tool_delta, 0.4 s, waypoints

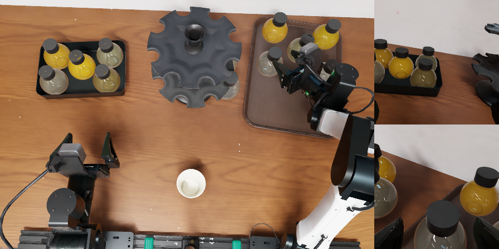R 290 772 466, -49 23 84, 86 -1 51, 60. L -220 712 213, 3 8 100, 99 -16 -1, 93. Camera 905, 2 94 33, 100 -2 0

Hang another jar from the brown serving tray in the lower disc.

R493506496499498503501 L500500500
